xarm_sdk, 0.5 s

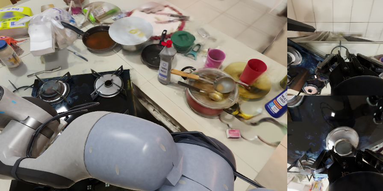R 375 392 76, 7 12 -99, -89 46 0, 69. L 550 650 132, 0 0 -100, 69 72 0, 30. Camera 148 2 748, 55 2 -84, 4 -100 0
right.set_servo_cartesian([374.7, 391.8, 76.1, -179.8, 8.1, -117.3])
right.set_gripper_position(668)
left.set_servo_cartesian([550.0, 650.4, 132.1, -179.9, 0.2, 136.0])
left.set_gripper_position(290)

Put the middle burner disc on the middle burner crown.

right.set_servo_cartesian([372.5, 385.4, 71.3, -179.9, 7.9, -117.2])
right.set_gripper_position(548)
left.set_servo_cartesian([552.6, 652.0, 66.1, -180.0, -0.2, 135.6])
left.set_gripper_position(289)
